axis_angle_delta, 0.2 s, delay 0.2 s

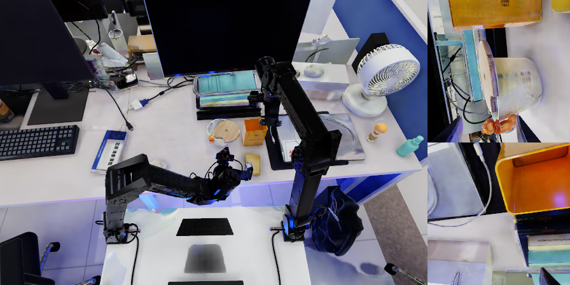R 403 -255 189, 28 -20 -94, 21 97 -14, 82. L 260 -81 100, 94 -18 -28, -27 7 -96, 41. Camera -180 -46 914, 51 1 -86, -1 -100 -2

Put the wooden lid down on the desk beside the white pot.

right position: 0.4 -1.4 0.2; rotation: 0.74 -0.66 0.12 0.7; gripper: 8.8
left position: 0.9 -1.0 -0.2; rotation: 0.60 -0.16 0.78 0.7; gripper: 4.1
